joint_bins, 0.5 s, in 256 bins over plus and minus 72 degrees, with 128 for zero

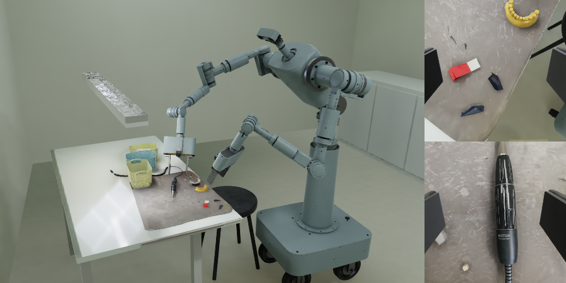R joints 27 94 2 -33 90 52 -38, 665 13 80, 21 40 -89, 94 -33 7, 77. L joints -151 -84 118 -112 -25 93 19, 537 209 123, 29 -41 -86, -82 -57 -1, 87. Camera 1092 1675 866, -32 -88 -34, -94 34 0

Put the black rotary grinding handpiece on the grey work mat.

132 105 128 87 122 129 158 254 128 128 128 128 128 128 128 254
